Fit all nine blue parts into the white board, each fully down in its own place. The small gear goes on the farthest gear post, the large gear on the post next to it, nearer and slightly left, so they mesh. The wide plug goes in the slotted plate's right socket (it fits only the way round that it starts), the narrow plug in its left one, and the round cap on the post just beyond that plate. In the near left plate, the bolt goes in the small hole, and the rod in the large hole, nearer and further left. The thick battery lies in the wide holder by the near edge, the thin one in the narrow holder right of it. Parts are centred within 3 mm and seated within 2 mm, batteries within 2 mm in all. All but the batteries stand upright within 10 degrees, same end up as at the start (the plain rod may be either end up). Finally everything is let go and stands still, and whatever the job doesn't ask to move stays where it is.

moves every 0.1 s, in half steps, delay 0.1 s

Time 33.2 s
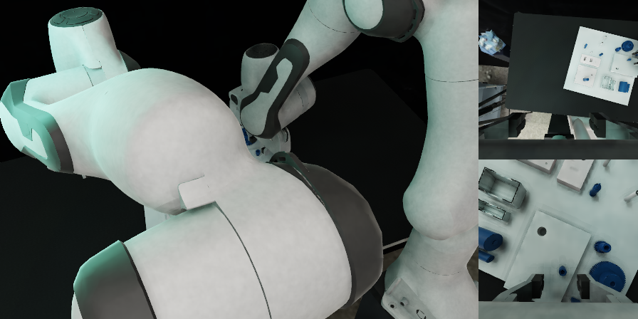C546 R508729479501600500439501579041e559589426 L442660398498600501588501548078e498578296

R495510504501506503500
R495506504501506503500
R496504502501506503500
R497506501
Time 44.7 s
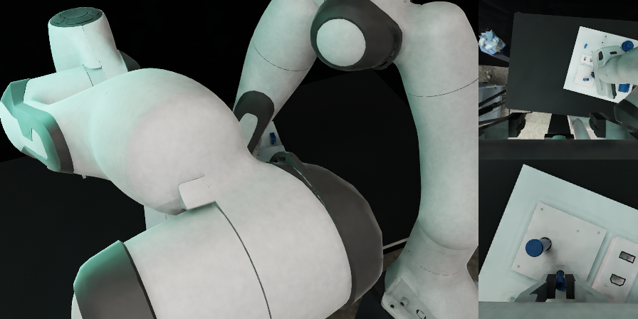C546 R474733438500600500441500581011e542594415 L442660398498600501588501548078e498578296

hold
R500504500
hold
R500504500
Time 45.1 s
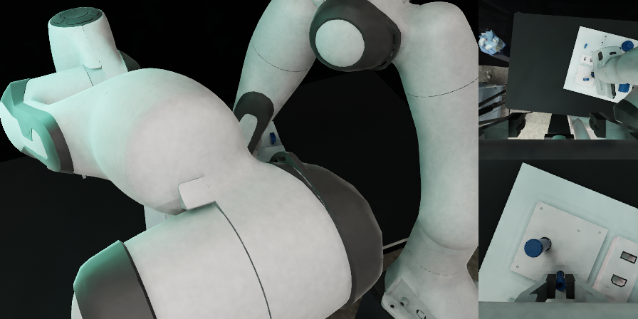C546 R474734438500600500441500581011e542594415 L442660398498600501588501548078e498578296

hold
R498504499
hold
hold
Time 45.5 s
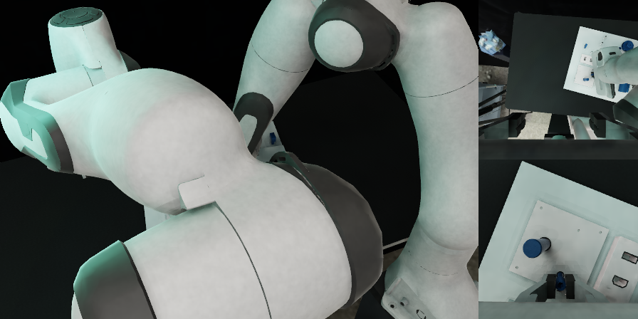C546 R474734438500600500441500581011e541594415 L442660398498600501588501548078e498578296

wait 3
R500500500500498500527
R500500500500498500527
R500500500500498500524
hold
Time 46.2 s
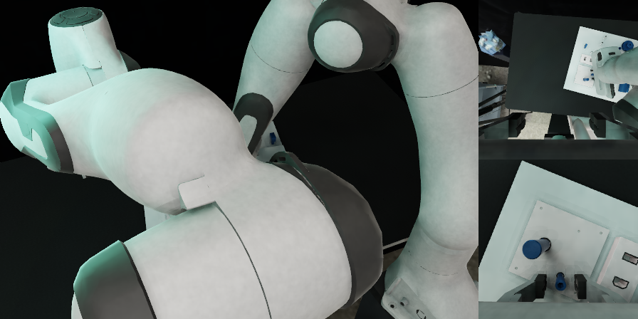C546 R473734438500600500441500581039e541594415 L442660398498600501588501548078e498578296

hold
hold
hold
hold
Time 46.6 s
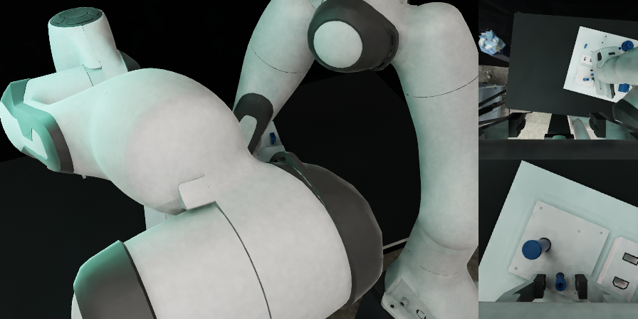C546 R473734438500600500441500581036e542594415 L442660398498600501588501548078e498578296

hold
R503484499
R507468497
R506444499
R507420497
R529408521498516499500
R553404544497532498500
R586426577495554497500
